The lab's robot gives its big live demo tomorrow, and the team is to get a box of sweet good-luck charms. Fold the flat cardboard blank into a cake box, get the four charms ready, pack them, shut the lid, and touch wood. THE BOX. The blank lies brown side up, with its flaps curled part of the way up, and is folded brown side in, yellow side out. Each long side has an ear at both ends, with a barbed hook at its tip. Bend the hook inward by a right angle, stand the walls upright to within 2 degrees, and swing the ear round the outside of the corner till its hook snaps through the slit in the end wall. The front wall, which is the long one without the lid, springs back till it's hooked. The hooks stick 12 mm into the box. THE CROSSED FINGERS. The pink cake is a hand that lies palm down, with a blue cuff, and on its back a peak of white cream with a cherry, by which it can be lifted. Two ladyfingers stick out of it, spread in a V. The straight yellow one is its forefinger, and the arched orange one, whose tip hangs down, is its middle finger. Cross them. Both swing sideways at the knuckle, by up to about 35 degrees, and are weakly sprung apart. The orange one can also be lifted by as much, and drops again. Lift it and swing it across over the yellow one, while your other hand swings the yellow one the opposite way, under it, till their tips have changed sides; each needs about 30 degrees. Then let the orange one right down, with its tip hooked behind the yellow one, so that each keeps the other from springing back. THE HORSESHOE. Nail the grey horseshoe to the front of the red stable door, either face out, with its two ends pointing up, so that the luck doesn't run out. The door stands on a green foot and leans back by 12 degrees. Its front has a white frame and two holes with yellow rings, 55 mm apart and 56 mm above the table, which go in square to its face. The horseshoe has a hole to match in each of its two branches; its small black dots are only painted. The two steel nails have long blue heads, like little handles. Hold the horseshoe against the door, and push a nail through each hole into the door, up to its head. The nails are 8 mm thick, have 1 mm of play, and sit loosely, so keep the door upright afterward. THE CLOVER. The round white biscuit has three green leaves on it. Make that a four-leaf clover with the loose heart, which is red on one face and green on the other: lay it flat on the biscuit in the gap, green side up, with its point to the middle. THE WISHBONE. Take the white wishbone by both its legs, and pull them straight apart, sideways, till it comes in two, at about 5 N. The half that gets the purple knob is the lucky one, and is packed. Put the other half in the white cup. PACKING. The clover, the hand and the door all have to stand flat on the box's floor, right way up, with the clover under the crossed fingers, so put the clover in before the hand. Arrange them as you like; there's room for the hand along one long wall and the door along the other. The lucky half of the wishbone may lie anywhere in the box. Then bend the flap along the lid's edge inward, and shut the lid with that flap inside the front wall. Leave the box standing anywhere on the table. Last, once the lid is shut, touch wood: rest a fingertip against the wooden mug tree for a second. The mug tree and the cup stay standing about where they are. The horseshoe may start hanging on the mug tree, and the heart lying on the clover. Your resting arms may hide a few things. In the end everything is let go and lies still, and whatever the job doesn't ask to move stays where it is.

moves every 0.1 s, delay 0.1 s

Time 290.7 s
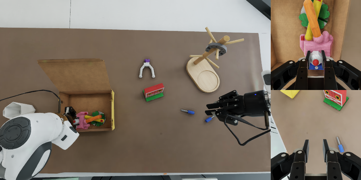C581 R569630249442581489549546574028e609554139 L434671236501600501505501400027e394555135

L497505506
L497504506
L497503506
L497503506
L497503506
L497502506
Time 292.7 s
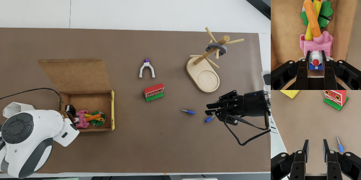C581 R569630249442581489549546574028e609554139 L433673238500600500504500400027e395555137

L501506499
L501504499
L501502499
hold
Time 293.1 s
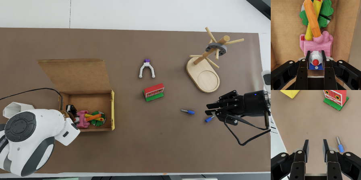C581 R569630249442581489549546574028e609554139 L433674238499600499504499400027e396555139

hold
hold
L501501498
L500501498
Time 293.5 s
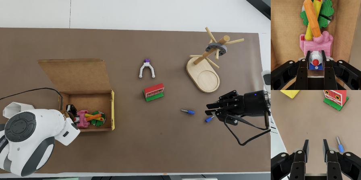C581 R569630249442581489549546574028e609554139 L433674238499600500504500400027e396555139

L500501498
R489508506502493497527 L500501498500500500519
R479516513503485494527 L500501498500500500519
R480516514503486493526 L500501498500500500519
R476522521503484490513 L500501497500500500511
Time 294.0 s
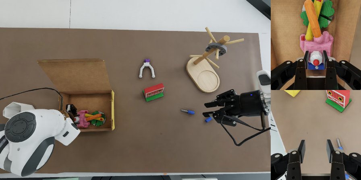C581 R566631249443581487544544579048e608554140 L433674239500600500504500400040e396555139

R475525527503481488500 L499502496
R483520524503484489500 L499502496
R481521526503483488500 L499489496
R479523526503480487500 L499476496
